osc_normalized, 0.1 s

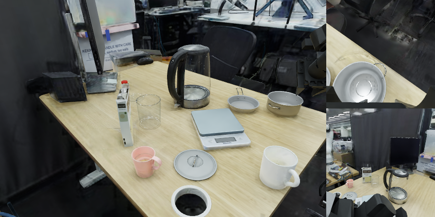R 386 -288 95, 42 -57 -71, -80 -60 1, 48. Camera 207 536 443, 66 -57 -50, -67 -74 -4

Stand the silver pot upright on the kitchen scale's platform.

[0.000, 0.000, 0.000, 0.002, -0.002, 0.003, -0.28]
